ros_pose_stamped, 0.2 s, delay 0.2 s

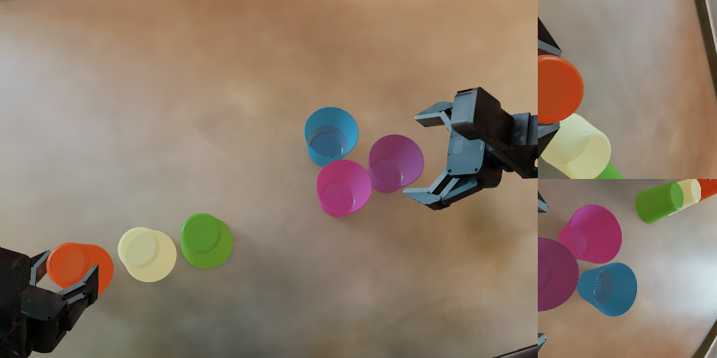R 345 -191 115, 31 64 -71, 90 -44 0, 100. L 309 291 93, 60 -35 -72, -50 -87 0, 60. Camera 158 53 869, 26 -6 -96, -24 -97 0
right_pose: {position: {x: 0.3454, y: -0.1911, z: 0.1145}, orientation: {x: -0.783, y: -0.490, z: -0.326, w: 0.202}}
right_gripper: {position: 0.0996}
left_pose: {position: {x: 0.3086, y: 0.2906, z: 0.0931}, orientation: {x: 0.896, y: -0.238, z: 0.363, w: 0.097}}
left_gripper: {position: 0.0599}

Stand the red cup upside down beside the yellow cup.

right_pose: {position: {x: 0.3460, y: -0.1909, z: 0.1150}, orientation: {x: -0.782, y: -0.490, z: -0.326, w: 0.202}}
right_gripper: {position: 0.0993}
left_pose: {position: {x: 0.3126, y: 0.2883, z: 0.0884}, orientation: {x: 0.893, y: -0.237, z: 0.369, w: 0.097}}
left_gripper: {position: 0.0489}
